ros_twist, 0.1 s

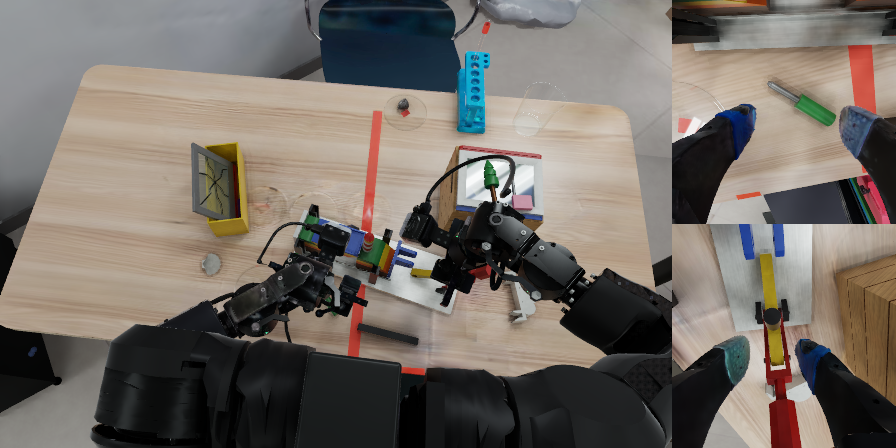R 254 -127 119, 10 7 -99, 95 -30 7, 31. L 207 73 57, 22 -6 -97, -27 -96 0, 58. Camera -6 22 863, 38 5 -92, 13 -99 0

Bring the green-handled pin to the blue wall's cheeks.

right_twist: {linear: {x: 0.000, y: 0.000, z: 0.000}, angular: {x: 0.00, y: 0.00, z: 0.00}}
right_gripper: {position: 0.032}
left_twist: {linear: {x: 0.006, y: -0.012, z: -0.006}, angular: {x: 0.02, y: 0.01, z: 0.25}}
left_gripper: {position: 0.058}
